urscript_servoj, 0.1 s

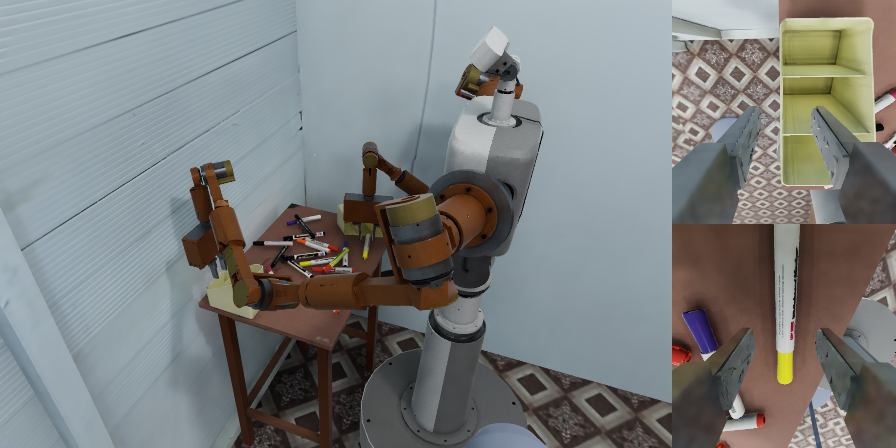R joints 112 -103 -92 -108 1 127 96, 302 -223 52, 0 0 -100, -97 -23 0, 35. L joints 26 95 -65 -60 -37 114 -45, 581 210 155, -7 0 -100, -2 -100 0, 29. Camera -75 994 971, 31 -77 -56, -93 -37 0
servoj([1.9611, -1.7954, -1.5996, -1.8764, 0.0184, 2.2104, 1.6761]) # right
rq_move(147) # right
servoj([0.4527, 1.6553, -1.1364, -1.0440, -0.6434, 1.9943, -0.7913]) # left
rq_move(168) # left

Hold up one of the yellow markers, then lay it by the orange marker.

servoj([1.9383, -1.7912, -1.6028, -1.8606, 0.0267, 2.1682, 1.6716]) # right
rq_move(150) # right
